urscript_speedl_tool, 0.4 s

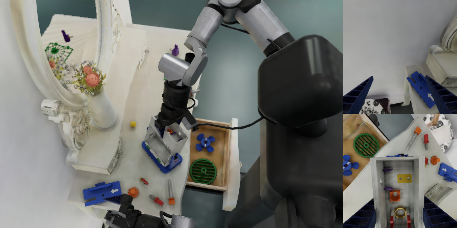R -9 957 460, -7 93 -35, -74 -28 -60, 65. L -230 931 155, -91 29 29, 30 -1 95, 103. Camera 1124, 0 87 49, 100 0 0

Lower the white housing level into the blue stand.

speedl(in_tool([-0.001, 0.024, 0.001, 0.32, 0.01, 0.09]), a=5) # right
rq_move(197) # right
speedl(in_tool([0.000, 0.000, 0.000, 0.00, 0.00, 0.00]), a=5) # left
rq_move(0) # left
